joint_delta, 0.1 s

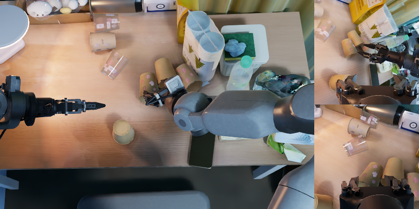R joints 34 58 -109 99 116 -1 24, 554 -59 107, 51 33 -80, 52 -85 -1, 64. L joints -43 -29 102 -100 -129 31 18, 450 102 263, 17 -81 -57, -25 -59 77, 88. Camera 111 -51 1336, 30 -1 -95, -4 -100 0

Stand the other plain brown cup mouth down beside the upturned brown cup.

R499505505475517486493501 L500500500500500500500501
